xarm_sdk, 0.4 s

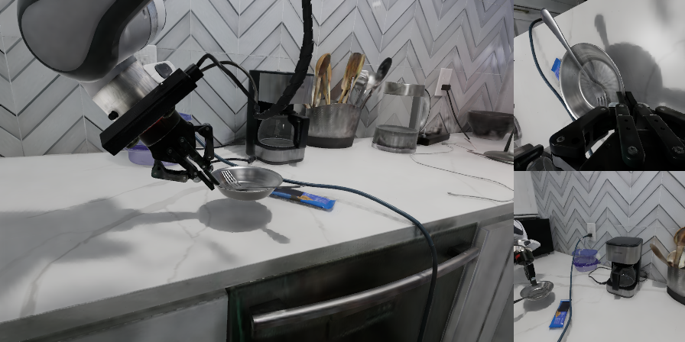R 517 109 67, -21 -61 -76, 21 73 -65, 3. Camera 49 325 262, 79 -53 -32, -54 -84 6
arm.set_servo_cartesian([517.3, 108.6, 67.0, -139.5, -1.4, 162.7])
arm.set_gripper_position(26)

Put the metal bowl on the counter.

arm.set_servo_cartesian([515.4, 137.8, 43.1, -138.7, 0.0, 160.5])
arm.set_gripper_position(0)
